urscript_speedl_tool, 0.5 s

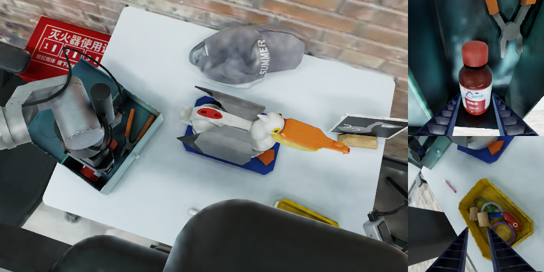R 257 787 -39, -68 64 35, 73 54 42, 33. L -273 837 144, -13 98 -16, 86 3 -51, 54. Camera 872, 0 97 26, 100 0 0

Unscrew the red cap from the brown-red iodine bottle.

speedl(in_tool([0.000, 0.000, 0.000, 0.00, 0.00, 0.00]), a=5) # right
rq_move(172) # right
speedl(in_tool([0.000, 0.002, 0.001, -0.01, 0.00, 0.01]), a=5) # left
rq_move(254) # left
